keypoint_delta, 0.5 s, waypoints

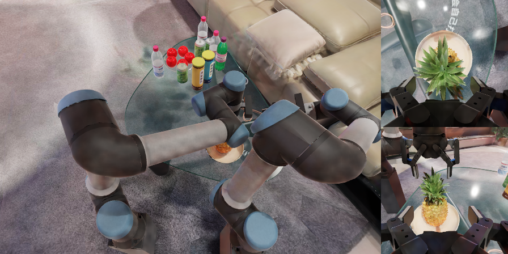R 330 844 571, -91 41 6, 7 0 100, 85. L 172 868 554, 7 100 1, -7 1 -100, 85. Camera 1081, 1 85 53, 100 -1 0

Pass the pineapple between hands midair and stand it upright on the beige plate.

R500500500500500505500500496 L488454500519499495520498504
